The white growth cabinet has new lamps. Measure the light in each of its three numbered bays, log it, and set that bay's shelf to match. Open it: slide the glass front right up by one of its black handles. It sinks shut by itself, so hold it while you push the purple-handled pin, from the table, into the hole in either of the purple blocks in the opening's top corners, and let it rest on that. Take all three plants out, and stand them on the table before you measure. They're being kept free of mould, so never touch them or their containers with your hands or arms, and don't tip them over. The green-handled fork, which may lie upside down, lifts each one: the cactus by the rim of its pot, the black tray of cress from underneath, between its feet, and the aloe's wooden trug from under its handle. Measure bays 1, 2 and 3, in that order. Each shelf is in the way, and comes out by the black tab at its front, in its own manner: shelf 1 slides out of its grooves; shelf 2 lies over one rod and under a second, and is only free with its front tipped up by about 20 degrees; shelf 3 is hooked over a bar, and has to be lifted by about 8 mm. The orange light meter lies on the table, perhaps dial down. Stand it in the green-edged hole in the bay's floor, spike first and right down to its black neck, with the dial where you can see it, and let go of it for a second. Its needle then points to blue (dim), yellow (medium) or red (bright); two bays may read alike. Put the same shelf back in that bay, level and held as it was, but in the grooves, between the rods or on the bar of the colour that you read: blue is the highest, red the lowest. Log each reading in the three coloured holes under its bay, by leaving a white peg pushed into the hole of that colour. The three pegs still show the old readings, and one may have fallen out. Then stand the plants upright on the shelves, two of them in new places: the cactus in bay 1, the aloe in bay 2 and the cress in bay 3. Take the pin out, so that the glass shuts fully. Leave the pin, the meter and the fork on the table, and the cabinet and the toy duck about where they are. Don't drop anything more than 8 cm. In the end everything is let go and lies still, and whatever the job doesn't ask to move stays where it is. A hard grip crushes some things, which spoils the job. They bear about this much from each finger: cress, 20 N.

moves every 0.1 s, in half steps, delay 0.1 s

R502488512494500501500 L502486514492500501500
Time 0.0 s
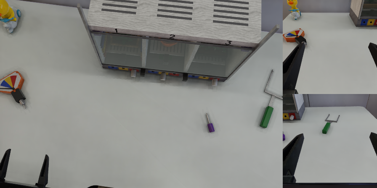C575 R593679232518500598598500482097 L427682259513501599599499487096

R506474525488502502500 L502478528484500502500
R510460557476500503500 L508464566470500504500
R514450583468500505500 L514460595458500506500
R511462589471498506500 L532480608454504507500
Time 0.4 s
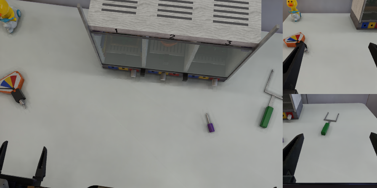C575 R594674239519511598598499481097 L428675265513509599599500487096

R516474581477502505500 L549500614454506507500
R492502572476496503460 L591532600463510508460
R464520574476486503460 L623554583471508510460
R427554567474476502460 L648570559481510511460
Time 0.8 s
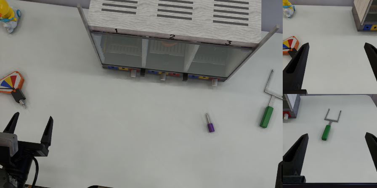C575 R594671254516528595599499484074 L436672283512527596599498489074

R416582559473476498472 L646576547487506510471
R400594551473472498485 L646574543491502509484
R402594547476474500495 L644570546493500509494
R399588545480474499500 L646564547495502505500
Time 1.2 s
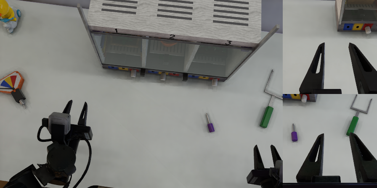C575 R578684265501542591600497500038 L462680293512531594599498488037

R401590545480474499500 L640566544495502505500
R409578544482476501500 L631568541495500507500
R418564544486480502500 L629568542495498507500
R442540533492486503500 L601562554495498507500
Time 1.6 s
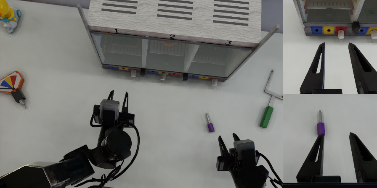C575 R560700273486553584598498517038 L488689302512532594599497489036

R465522521496492503500 L572558566497498507500
R485508510 L535544558
R493502507 L512532543
R497500505 L503520520
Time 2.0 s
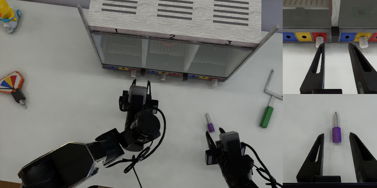C575 R554704277482555582597499522038 L500696313510533594599499489036

R499498504 L501510506
R498498502 L500506500
L500506498
L500506498
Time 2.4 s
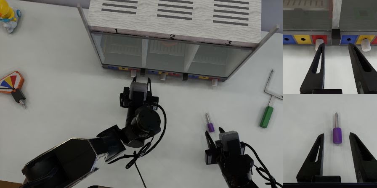C575 R553704277481554582597500523038 L500697315510533594599499490036

L500506498
L500506498
L500504498
hold
